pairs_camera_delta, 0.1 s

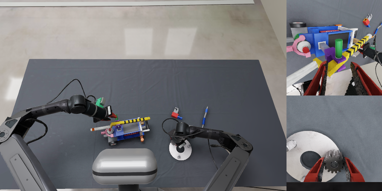R 186 282 1181, -2 45 89, -56 -74 37, 40. L -161 119 997, 50 34 80, 84 -40 -35, 35. Camera 1208, 2 -45 -89

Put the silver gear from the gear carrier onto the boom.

R: position x=-1 y=-3 z=-5 rotation rx=+0.1 ry=+0.1 rz=+0.0 grip=-40 | L: position x=+0 y=+0 z=+0 rotation rx=+0.0 ry=+0.0 rz=-0.1 grip=+1
